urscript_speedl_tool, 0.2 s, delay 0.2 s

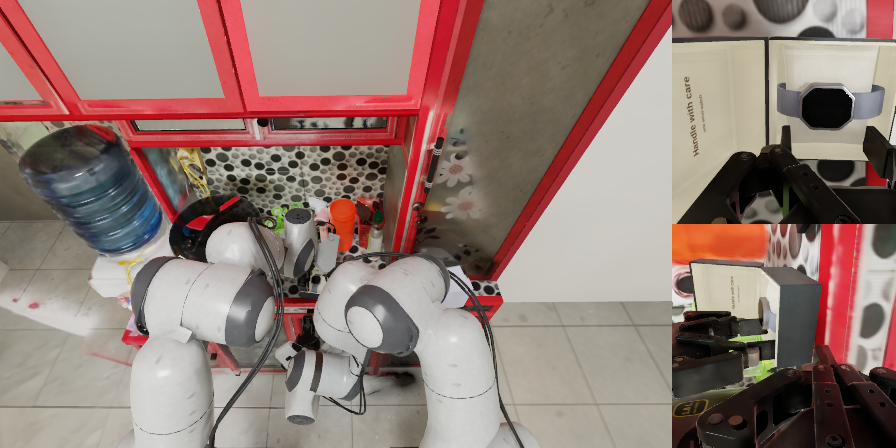R -97 1051 488, 0 31 95, 0 95 -31, 0. L -110 1035 593, 0 100 0, -14 0 -99, 59. Camera 1075, -1 78 63, 100 1 0

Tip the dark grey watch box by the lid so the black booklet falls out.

speedl(in_tool([0.002, -0.007, 0.023, 0.00, 0.00, 0.00]), a=5) # right
rq_move(254) # right
speedl(in_tool([0.002, -0.003, -0.118, 0.00, 0.00, 0.00]), a=5) # left
rq_move(78) # left
